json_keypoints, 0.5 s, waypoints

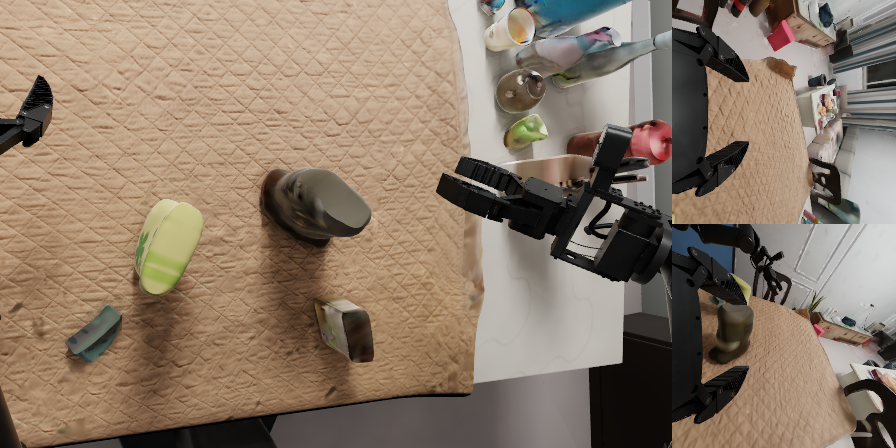R 367 -208 264, 38 71 -60, 29 -71 -65, 105. L 478 340 155, 78 -22 -59, -27 -96 0, 105. Camera 304 187 851, -2 -38 -93, 1 -93 38
{"right": {"points": [320.9, -293.1, 335.4, 348.3, -164.3, 304.0, 384.9, -252.6, 223.2]}, "left": {"points": [384.6, 366.1, 226.1, 460.9, 279.8, 155.2, 494.6, 400.3, 155.0]}}

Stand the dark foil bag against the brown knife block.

{"right": {"points": [322.9, -196.5, 396.9, 300.5, -90.9, 315.2, 374.0, -182.7, 272.3]}}
